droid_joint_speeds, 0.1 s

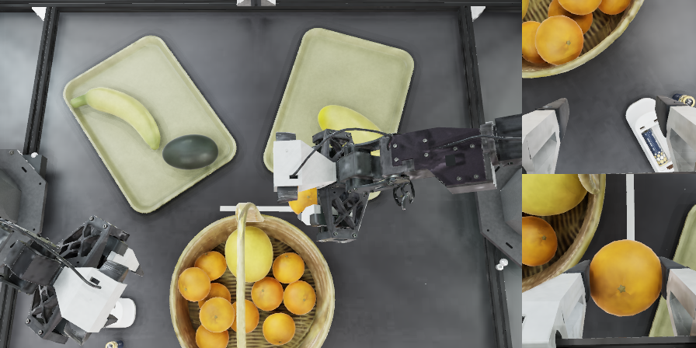R joints -1 0 32 1 34 0, -4 -67 125, -1 44 -90, 100 0 -1, 46. L joints -28 -22 46 1 39 -1, -147 186 160, -20 -41 -89, -89 46 -1, 63. Camera -167 -19 839, 27 2 -96, 0 -100 -2

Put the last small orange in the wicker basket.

[0.64, 0.20, -0.09, 0.00, -0.26, 0.01, 0.36, 0.00, 0.00, 0.00, 0.00, 0.00, 0.00, 0.00]
